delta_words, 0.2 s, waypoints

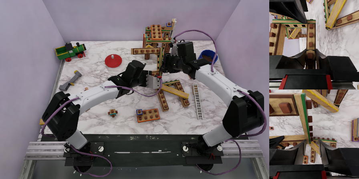R 170 681 509, -37 67 64, 93 25 28, 45. L 51 686 466, 59 56 58, 2 71 -71, 31. Camera 848, 0 88 48, 100 0 0

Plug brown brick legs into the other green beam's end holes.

R right 4 up 16 tipaway 2 close 1 L left 15 down 20 near 10 tipnear 7 ccw 10 tipright 1 close 31
